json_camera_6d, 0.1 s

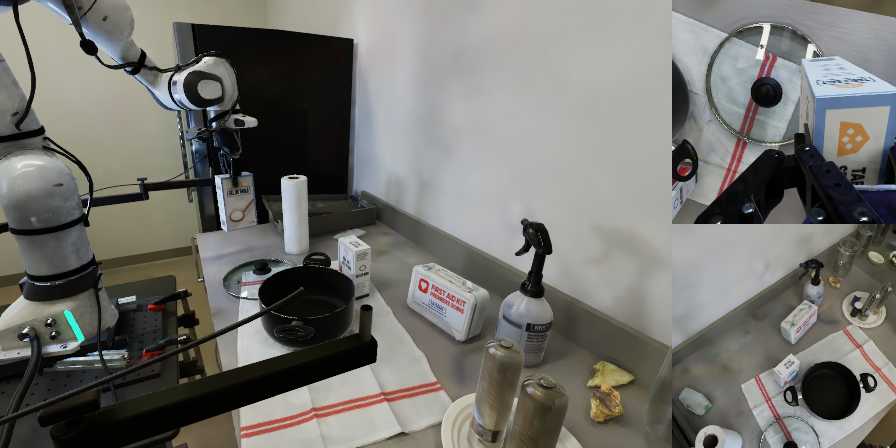R -313 -120 1027, 2 94 34, -57 -27 78, 39. Camera 564, 0 -93 -36
{"arm": {"position": [-0.313, -0.120, 1.027], "rotation": [-0.822, 0.210, -0.529, -0.569, -0.274, 0.776], "gripper": 0.039}}

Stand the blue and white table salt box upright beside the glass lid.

{"arm": {"position": [-0.337, -0.110, 1.060], "rotation": [-0.797, 0.217, -0.564, -0.604, -0.283, 0.745], "gripper": 0.001}}
